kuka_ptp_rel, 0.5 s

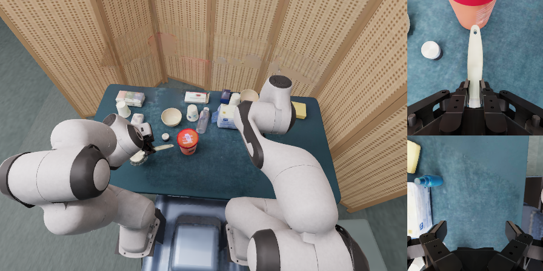R joints -1 -40 0 -153 0 114 46, 339 -251 313, 2 0 -100, -100 3 -2, 85. L joints -14 -18 18 -171 -36 156 60, 333 232 113, 12 -32 -94, -93 -37 0, 13. Camera -160 -39 1131, 50 1 -86, 6 -100 2

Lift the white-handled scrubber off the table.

L: PTP_REL {A1 6.53, A2 -14.53, A3 -8.04, A4 -3.50, A5 8.54, A6 -9.75, A7 -12.16}
L: GRIP(0.0)
